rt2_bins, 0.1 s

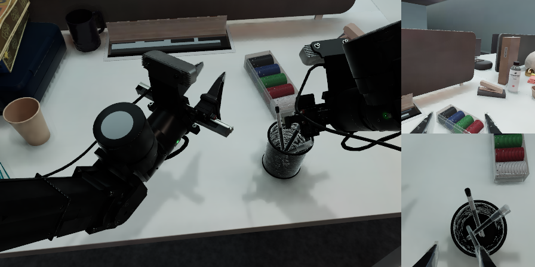R 301 -182 204, 63 20 -75, 18 -98 -10, 33. L 357 -27 258, 74 -65 18, -67 -74 4, 40. Camera -31 35 605, 61 -8 -79, -12 -99 0

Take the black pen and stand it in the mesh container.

0 128 128 127 128 129 128 155 128 128 128 128 128 128 139
